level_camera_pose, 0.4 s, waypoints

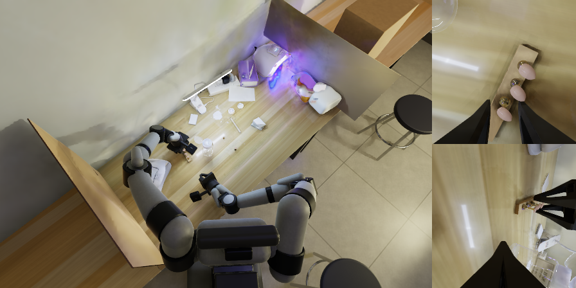R -67 1127 360, -52 55 65, -34 -83 43, 0. L -163 1147 498, 22 97 -9, -55 4 -83, 27. Camera 1174, 0 91 42, 100 0 0
R483782340448555565466417543000 L459787374522597491445504417027

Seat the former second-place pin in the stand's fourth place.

L461761376519598496460504408028
